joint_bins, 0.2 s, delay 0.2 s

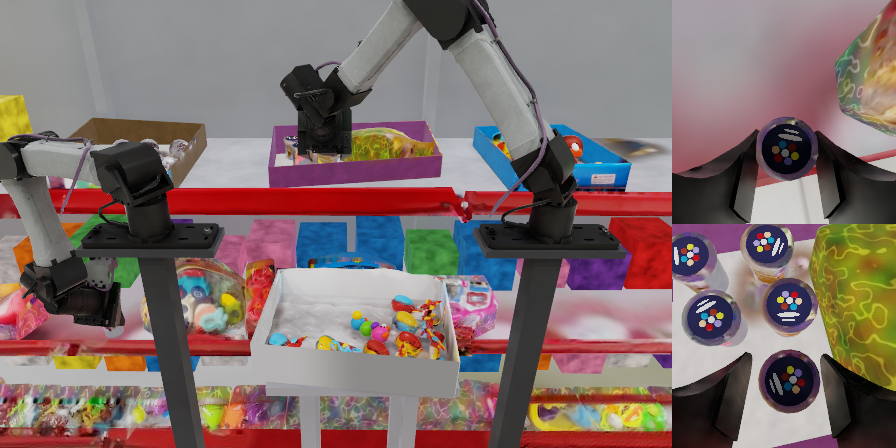R joints 54 129 82 1 46 36, 392 47 408, 87 -4 -50, -3 -100 1, 63. L joints 60 185 82 33 51 62, 268 558 39, 78 -18 -60, -20 -98 3, 46. Camera -697 13 763, 90 1 -44, 1 -100 0

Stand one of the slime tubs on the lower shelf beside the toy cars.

128 128 128 129 128 128 183 128 128 128 129 128 128 100
